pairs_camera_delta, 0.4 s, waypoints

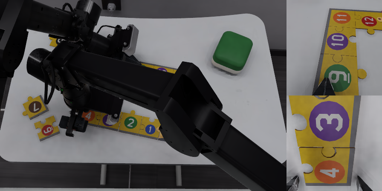R -150 42 746, -3 42 91, -20 89 -42, 65. L -18 -87 811, 83 33 45, -14 90 -40, 0. Camera 711, 2 -42 -91

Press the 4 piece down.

R: position x=+3 y=-5 z=-12 rotation rx=-0.1 ry=+0.1 rz=+0.0 grip=+1 | L: position x=-5 y=+5 z=+10 rotation rx=-0.1 ry=-3.0 rz=+0.3
